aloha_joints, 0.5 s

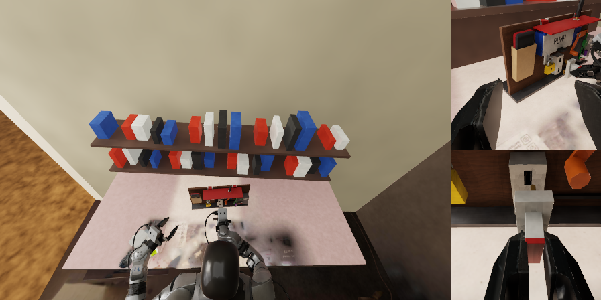R joints -45 -6 40 -2 52 33 -59, 368 27 48, 90 13 -43, 14 -99 -1, 12. L joints 34 55 51 -24 -65 12 -43, 239 258 178, 85 -52 -5, -53 -85 -2, 59. Camera -69 12 1021, 70 1 -72, 4 -100 3
[0.595, 0.965, 0.887, -0.411, -1.142, 0.206, -0.744, 0.74, -0.785, -0.101, 0.697, -0.035, 0.914, 0.574, -1.038, 0.15]

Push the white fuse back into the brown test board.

[0.612, 0.951, 0.911, -0.394, -1.170, 0.219, -0.760, 0.75, -0.785, -0.101, 0.697, -0.035, 0.914, 0.574, -1.038, 0.00]
